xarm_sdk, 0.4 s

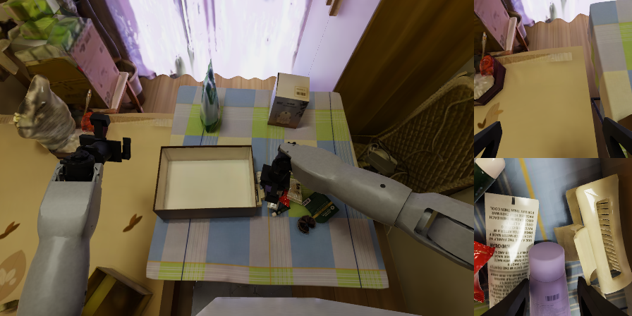R 484 -80 25, -11 12 -99, 26 96 8, 42. L 563 444 215, 78 8 -62, -1 -99 -15, 89. Base. Head 0 62. Camera 159 61 860, 47 -2 -88, 1 -100 2
right.set_servo_cartesian([484.1, -80.4, 25.2, 175.1, -8.0, 165.5])
right.set_gripper_position(395)
left.set_servo_cartesian([563.2, 443.6, 214.5, -166.7, -50.6, -11.1])
left.set_gripper_position(843)
base.move(0.0, 0.0, 0.0)
head.move(0.0, 62.1)

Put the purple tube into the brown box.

right.set_servo_cartesian([482.7, -80.4, 15.8, 175.2, -7.9, 165.6])
right.set_gripper_position(290)
left.set_servo_cartesian([563.3, 443.9, 214.7, -166.7, -50.7, -11.1])
left.set_gripper_position(836)
base.move(-0.1, 0.0, 0.0)
